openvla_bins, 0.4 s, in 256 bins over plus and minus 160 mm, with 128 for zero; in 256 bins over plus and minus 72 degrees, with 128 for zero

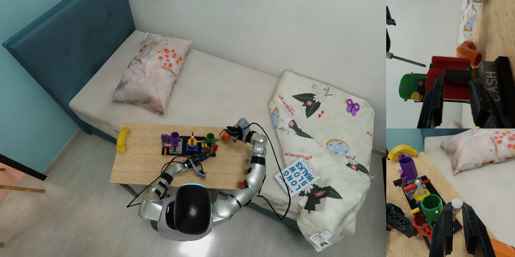R 168 3 1029, -80 -33 51, 56 -73 40, 12. L 82 139 1133, 88 -44 21, 3 47 88, 28. Camera 1226, 2 -48 -87

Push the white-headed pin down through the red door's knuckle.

128 128 128 128 128 128 0 128 129 129 127 128 128 0
